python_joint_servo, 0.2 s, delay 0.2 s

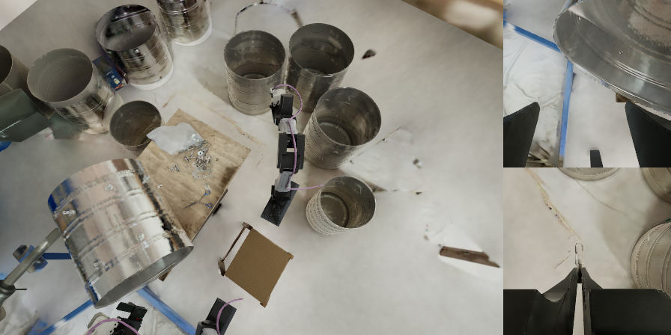R joints -65 100 56 -3 -13 -15, 209 -679 53, 49 -50 -71, -70 -71 1, 5. L joints 16 58 75 -51 14 10, 275 352 305, 83 -2 -56, -2 -100 0, 87. Camera -9 -16 1324, 14 -27 -95, -88 -48 0
right.servo_j([-1.128, 1.740, 0.971, -0.045, -0.232, -0.258])
right.gripper.move(0.005)
left.servo_j([0.273, 1.018, 1.304, -0.897, 0.241, 0.167])
left.gripper.move(0.087)

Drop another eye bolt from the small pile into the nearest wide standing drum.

right.servo_j([-1.393, 1.946, 1.255, -0.118, -0.149, -0.175])
right.gripper.move(0.000)
